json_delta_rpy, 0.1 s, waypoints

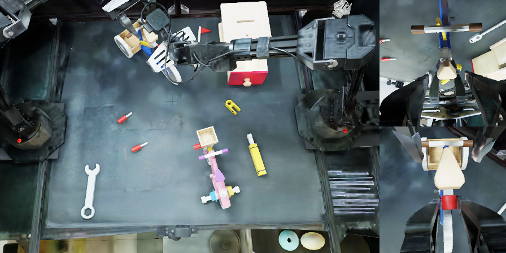R 207 56 135, 53 47 -70, 66 -75 0, 21. L 241 88 186, -38 -32 -87, 65 -76 -1, 53. Camera -290 -27 914, 30 0 -95, -3 -100 -1

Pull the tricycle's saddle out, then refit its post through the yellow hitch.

{"right": {"position": {"x": 0.5, "y": 0.5, "z": 0.4}, "rotation": {"roll": -0.2, "pitch": 0.6, "yaw": -0.2}, "grip": 0.00}, "left": {"position": {"x": -3.8, "y": -2.1, "z": 3.9}, "rotation": {"roll": -0.4, "pitch": 0.0, "yaw": -0.2}, "grip": 0.92}}
